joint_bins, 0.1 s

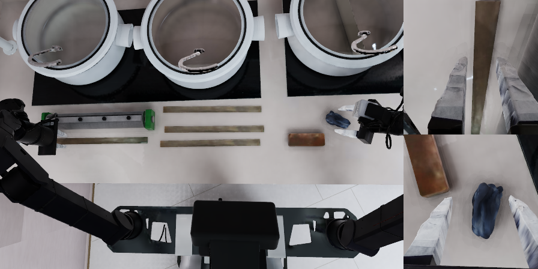R joints -19 108 -62 37 47 -91, 315 -311 62, 23 66 -71, 95 -32 1, 63. L joints 42 116 -78 48 -5 -50, 254 547 34, -1 1 -100, 100 4 -1, 30. Camera 149 -2 851, 15 11 -98, 2 -99 -11

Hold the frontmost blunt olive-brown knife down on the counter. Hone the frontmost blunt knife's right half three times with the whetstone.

139 127 132 130 127 120 161 113 117 142 123 129 113 74
